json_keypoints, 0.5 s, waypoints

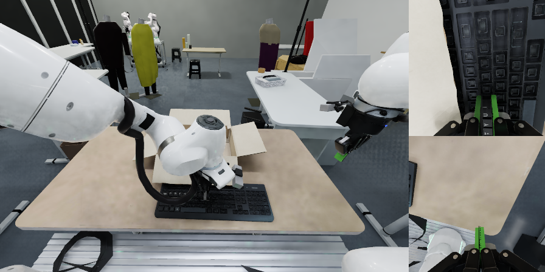R 314 -474 214, 0 0 -100, 34 -94 0, 0. L 290 -33 28, 6 0 -100, -100 3 -6, 14. Camera -53 -23 574, 79 -1 -61, 0 -100 2
{"right": {"points": [313.5, -474.2, 333.8, 310.4, -464.7, 213.8, 317.3, -483.5, 213.8]}, "left": {"points": [282.6, -33.4, 147.6, 272.5, -32.9, 26.8, 306.7, -33.9, 28.8]}}

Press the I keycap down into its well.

{"right": {"points": [313.4, -474.1, 333.7, 310.3, -464.3, 213.7, 317.3, -483.5, 213.7]}, "left": {"points": [282.7, -33.9, 156.0, 265.1, -33.2, 34.8, 314.3, -34.6, 37.6]}}
